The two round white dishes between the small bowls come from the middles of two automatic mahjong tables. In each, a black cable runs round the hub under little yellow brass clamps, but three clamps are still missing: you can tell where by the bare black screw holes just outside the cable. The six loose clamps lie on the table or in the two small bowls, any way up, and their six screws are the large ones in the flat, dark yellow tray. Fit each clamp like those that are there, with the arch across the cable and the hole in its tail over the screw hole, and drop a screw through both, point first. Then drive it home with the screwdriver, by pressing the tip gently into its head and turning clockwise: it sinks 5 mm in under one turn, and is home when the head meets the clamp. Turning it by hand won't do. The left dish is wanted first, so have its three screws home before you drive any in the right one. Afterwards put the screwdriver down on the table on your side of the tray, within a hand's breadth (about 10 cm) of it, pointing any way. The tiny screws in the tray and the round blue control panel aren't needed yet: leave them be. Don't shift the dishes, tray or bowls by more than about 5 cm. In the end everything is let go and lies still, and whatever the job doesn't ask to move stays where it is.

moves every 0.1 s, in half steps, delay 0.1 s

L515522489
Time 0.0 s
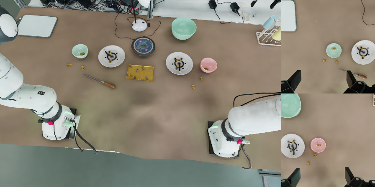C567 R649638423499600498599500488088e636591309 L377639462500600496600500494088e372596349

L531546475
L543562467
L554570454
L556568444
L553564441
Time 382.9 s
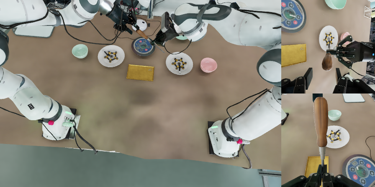C567 R519696418429571505507500600006e615597321 L495671418569572493572431495049e380591331

L533512515503498493500
L531510514503498493500
L531510514505500493500
L532512512505500493500
L534512513505500493500
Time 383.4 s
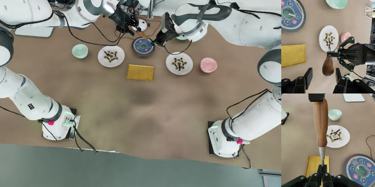C567 R520696418429571505507501600006e615597321 L498674418569572493572431496049e383592333

L534514513503498493500
L529510513502498494500
L525506512504498495500
L523500513505500493500
L521498512505500493500
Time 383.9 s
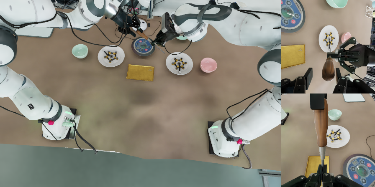C567 R520696418429571505507501600006e615597321 L500676419569572492572431496049e385592334

L520498510505500493500
L518498509504498495500
L516500508
L510502506
L504500506
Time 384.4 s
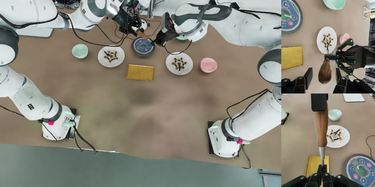C567 R520696418429571505507501600006e615597321 L502676419570571494571430495049e385593335

L499500504
L497498503
L496498500
hold
hold
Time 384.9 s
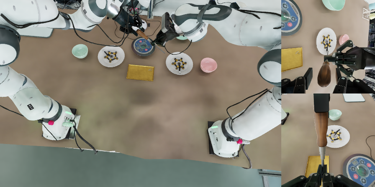C567 R520696418429571505507501600006e615597321 L502676420570571494571429495049e386593335

hold
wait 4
L499498497500500500460
L499498497500500500460
L499498497500500500460
L499500497500500500468
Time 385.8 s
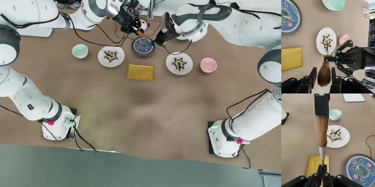C567 R520696418429571505507501600006e615597321 L502676420570571494571429495028e386593335

L499500497500500500476
L499500497500500500476
L499500497500500500476
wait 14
R499500502502500501540
R499500502502500501540
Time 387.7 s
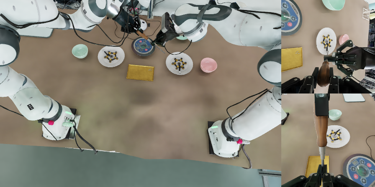C567 R520696418429571505507501600006e615597321 L502676420570571494571429495024e386593335

R501500503502500501540
R500500500500498500531
R501502498501498498518 L500494504
R501502498501498498505 L500492506
L500494506
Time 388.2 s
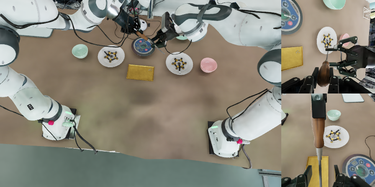C567 R520696418429571506508500600049e615597321 L502677419570571494571430495024e386593335

L500496506
L500500504
L500500504
L500500504
L500500504
hold
R522482498
R545460496
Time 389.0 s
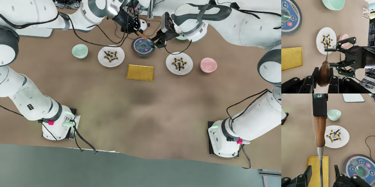C567 R520696418430571505508500600049e615597321 L502676420570571494571429495024e385593335

R562438494
R576422486
R577426478
R559420473 L493502502494496504490
R539416472495502502500 L484504502489490511490
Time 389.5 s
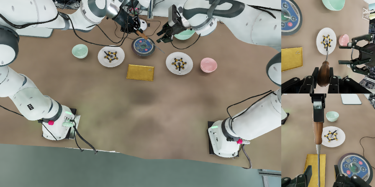C567 R528686420430571507507498600049e620594316 L502676420571571495571429495024e385593335

R521410474 L473504503485486518490
R514430475 L475504499487486518490
R512426481 L467502498485486518490
R511420487494500500500 L459502495484484520490
R512410492494500500500 L448502495483482521490
